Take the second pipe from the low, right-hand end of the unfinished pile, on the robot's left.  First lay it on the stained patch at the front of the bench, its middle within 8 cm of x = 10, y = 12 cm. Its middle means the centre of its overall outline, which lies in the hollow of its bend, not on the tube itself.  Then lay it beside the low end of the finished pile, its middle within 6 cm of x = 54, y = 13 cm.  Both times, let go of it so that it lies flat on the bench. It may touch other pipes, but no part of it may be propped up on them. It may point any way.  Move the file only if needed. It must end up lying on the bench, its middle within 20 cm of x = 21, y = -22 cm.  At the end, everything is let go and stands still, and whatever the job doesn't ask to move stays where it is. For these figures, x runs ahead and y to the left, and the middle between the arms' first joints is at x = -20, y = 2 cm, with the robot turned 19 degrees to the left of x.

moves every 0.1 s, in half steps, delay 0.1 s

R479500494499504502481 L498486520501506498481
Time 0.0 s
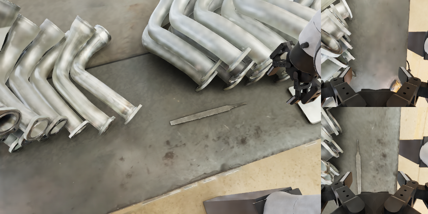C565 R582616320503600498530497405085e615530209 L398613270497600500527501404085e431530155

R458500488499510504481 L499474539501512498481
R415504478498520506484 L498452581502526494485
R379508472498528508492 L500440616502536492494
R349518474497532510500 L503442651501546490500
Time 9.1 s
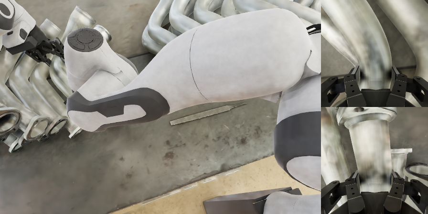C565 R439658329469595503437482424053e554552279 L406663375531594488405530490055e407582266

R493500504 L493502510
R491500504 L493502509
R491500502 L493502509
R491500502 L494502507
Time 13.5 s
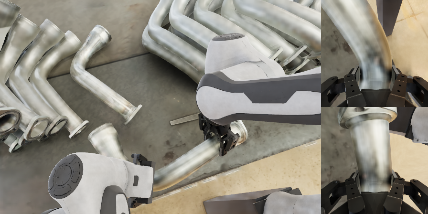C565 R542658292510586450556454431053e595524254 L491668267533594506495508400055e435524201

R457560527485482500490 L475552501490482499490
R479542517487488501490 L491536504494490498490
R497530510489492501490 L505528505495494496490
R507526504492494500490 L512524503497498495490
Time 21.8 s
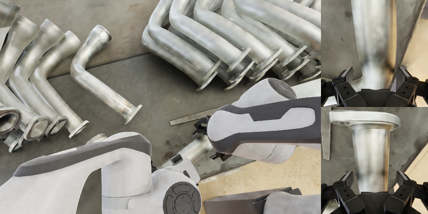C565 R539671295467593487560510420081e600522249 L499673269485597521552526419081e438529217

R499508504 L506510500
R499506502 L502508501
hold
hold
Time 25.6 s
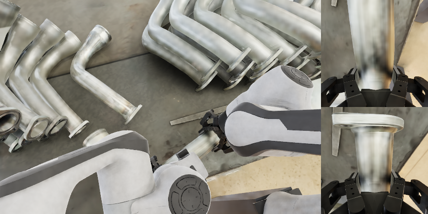C565 R541661297467593487560511421054e611522239 L503664270487597520553524419057e437526210

R503506497 L500504500
R502506499 L500504500
R502506499 L500504500
R502506499 L500504500
R502506499 L500504500
R502506499 L500504500
R502506499 L500504500
R513490499 L508488502
R522474502 L517470505
R537440508500506500490 L528438518500506500490
R548412514501510502490 L535408531501510502490
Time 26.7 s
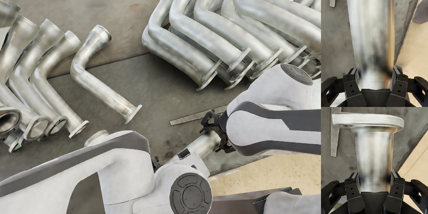C565 R545659297469594485561507421054e614523234 L506662270489598517554521418057e437526208

R546382530503522503490 L523380565505522504490
R540364542505532504490 L507360591507532504490
R513372558507546504490 L474370628507544504490
R489388570507554504490e501522423 L446386653507552504490
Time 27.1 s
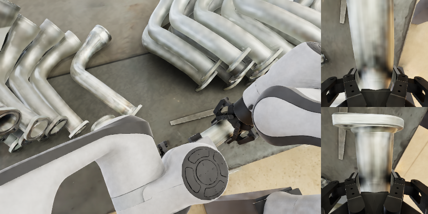C565 R550645303467594488551507414054e619526223 L509648280490598519543521412057e436525206

R461420578505558504490e470502475 L423416671506558502490
R443446584504558501490 L410442680504558501490
R428472588501558502490 L404468687502558501490
R420492594501558502490 L402488695502558499490
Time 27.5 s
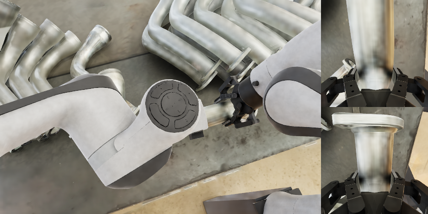C565 R543633314465594502519509402054e615526220 L496636307496597523511523403057e433526210

R414510600501558502490 L404508700501556498490
R410522606502556501490 L407520704501556496490
R409532609502556501490 L412530708501556496490
R408538613504554501490 L416536709503554497490
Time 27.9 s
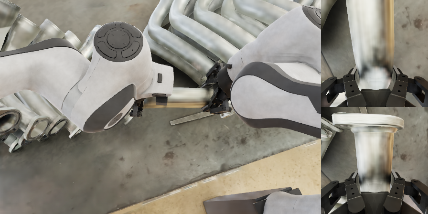C565 R532635324467594510494508401054e606524230 L485638329502598522486522403057e429530222

R409546618504552501490 L422544709503552497490
R410554620504552501490 L429550708505550497490
R411564623506548502490 L436558706505548497490
R413572623505548504490 L439564703504546499490
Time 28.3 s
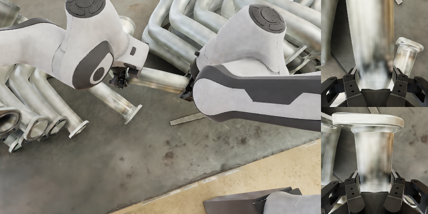C565 R519641338473594518469509405054e595523248 L475644354510597520463523410057e424542241

R420584623505544505490 L445574694504542501490
R424594622502540507490 L449584689503540503490
R436602617502532509490 L459592673503532503490
R446606611500528506490 L466598659505526505490
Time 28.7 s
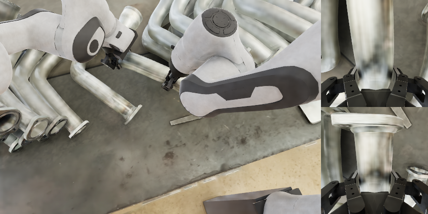C565 R508652353477594525452511413055e588529269 L469655377516597517447523419057e421561258

R461596595500520506490 L475590632505520505490
R471584579501516504490 L483580612506514508490
R481564559501512502490 L489560582506508508490
R488546542503508503490 L491542562508506508490
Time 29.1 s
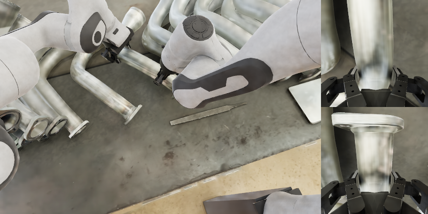C565 R504665363478594525446510417054e581537284 L466669390518597515441523423057e423581267

R490534528503506503490 L492528543508502508490
R491526518503506503490 L491522533508502508490
R490524514503504503490 L490520526508502508490
R489526509503504503490 L491522524506502508490
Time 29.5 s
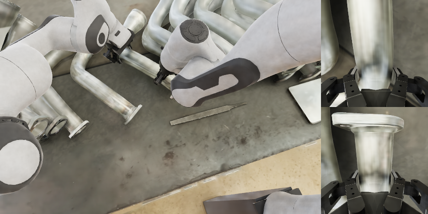C565 R504670366478594525445510417054e579541287 L467673393518597515440523423057e426590269

R489520509503504503490 L492516523506502508490
R490518506503504503490 L492514521506500508490
R491514504 L493514517506500508490
R491512502 L494512515506500508490
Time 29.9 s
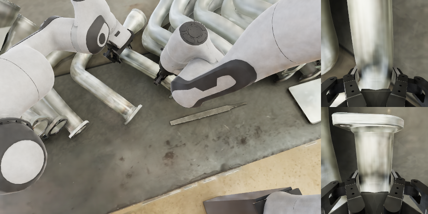C565 R504671367478594526445510417054e578542288 L466674394518597516440524424057e426592270

R491510502 L492512514506500508490
R491510502 L494512515506500508490
R493508502 L494510513506500508490
R494506500 L495510511505498505490
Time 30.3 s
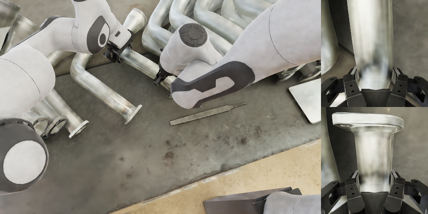C565 R504672367478594527444510418054e577542288 L466674395516597517439523425057e427592270

R496502499 L495508509
L496508505
L496508505
R499500496 L497508503
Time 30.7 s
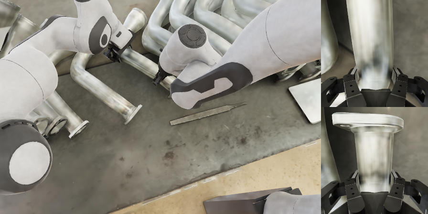C565 R503672367478593528443511418054e576543289 L466674395515597517438523425057e428593270

R499500496 L497508503
R499500496 L497508503
R499500496 L497508503
R499500496 L497506503
R499500496 L497506503
R499500496 L497506503
R499500496 L497506503
R499500496 L497506503
R499500496498500499515 L497506503500498500521
R499500496498500499515 L497506503500498500521
R499500496498500499515 L497506503500498500521
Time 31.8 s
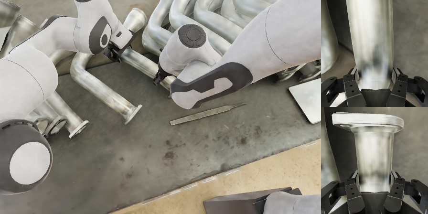C565 R503672367478594528443511418063e576543289 L464673397513597519439523425069e428594270

R499498498500500500510 L505508495499500498514
R504478495 L515498483497502497505
R508458492 L515482475495502496500
R518420480 L509442469495502496500
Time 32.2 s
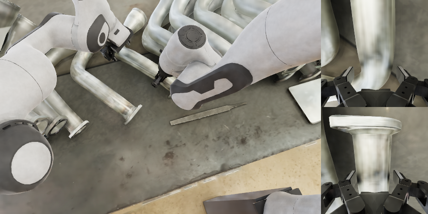C565 R503671366477593528444511418069e578541286 L463672398513597520440524424078e427592269

R530388469 L501404461495504496500
R538372463 L495380453495504496500
R543366458 L491370443493504496500
R542390460 L493396438488504497500
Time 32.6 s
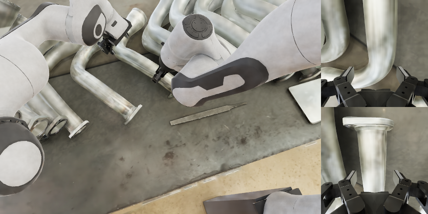C565 R505655363477593528442510419069e583534279 L461655399513596524440527425078e425584268

R537416465 L496424432487504496500
R530452473 L504464435485504496500
R521478483 L510490441485504496500
R515492490 L513506446485504496500
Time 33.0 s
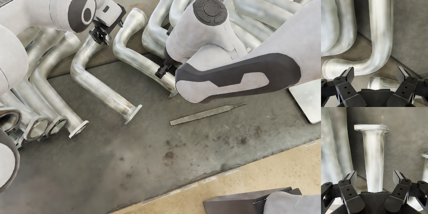C565 R508647360477593529443511419069e587529271 L459647397512596524440527425078e423576266

R510498494 L514508450485504496500
R507496496 L513506454487504494500
R507494498 L512500456487504494500
R507494498 L509500461488504497500
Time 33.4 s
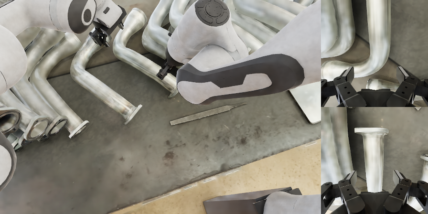C565 R509647359478593528443511419069e587529270 L460648395514597522440526424078e423574265

R504494499 L505504466490506499500
R502494499 L505510476494506500500
R501496498 L506514485
L504514495
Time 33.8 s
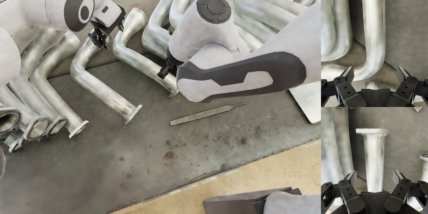C565 R509646359478593528443511418069e588529270 L461648390514597518439523424078e422572264

L501508502
L500502506
L499498510
L499498510
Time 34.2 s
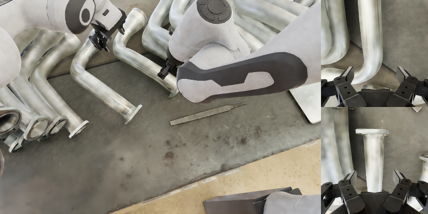C565 R509646359478593528444511418069e588529270 L461648390514598517438522424078e422571264

L502498509
L502498509
L504498509
L502498509
L502500507
L503502505
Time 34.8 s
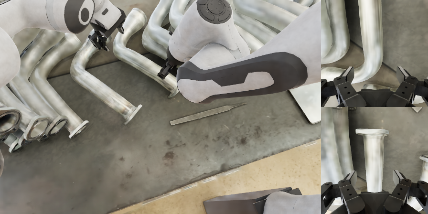C565 R509646359478593528444511418069e588529270 L461648390514597518438523424078e422571264

L503504505
L503504503
L503504503
L503504503
L503504503
L503504503
hold
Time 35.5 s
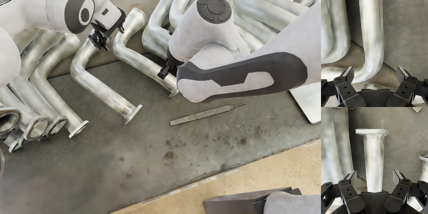C565 R509646359478593528444511418069e588529270 L461648391515597518439523425078e422572264

hold
hold
hold
hold
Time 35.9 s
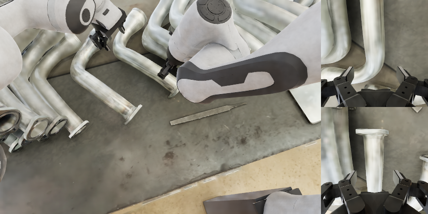C565 R509646359478593528444511418069e588529270 L462648391515597518439523425078e422572264

hold
hold
hold
hold
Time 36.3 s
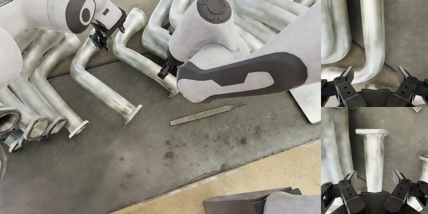C565 R509646359478593528444511418069e588529270 L462648391515597518439523425078e422572264

done
